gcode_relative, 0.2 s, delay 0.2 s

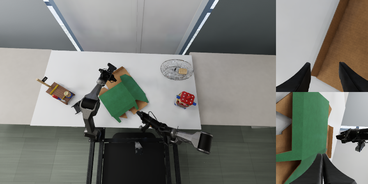R 157 -23 162, 54 73 -43, 26 34 90, 0. L 487 243 96, 42 13 -90, -45 -83 -33, 42. Camera 0 0 1108, 32 -2 -95, 3 -100 3

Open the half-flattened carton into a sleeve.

T2 G91 G1 X-16.3 Y11.2 Z3.7 A-5.8 B1.2 C5.7 S42.0
